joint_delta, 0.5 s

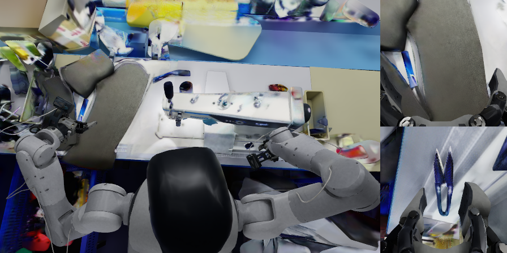R joints -111 55 75 -128 -61 -34 3, 272 -368 12, 2 -3 -100, 89 46 0, 47. L joints 114 -53 -143 -122 11 -33 -77, 353 439 186, 76 -32 -57, -40 -92 -1, 126. Camera 30 -8 1149, 30 1 -96, 6 -100 1

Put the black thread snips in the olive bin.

R499500501501500500501457
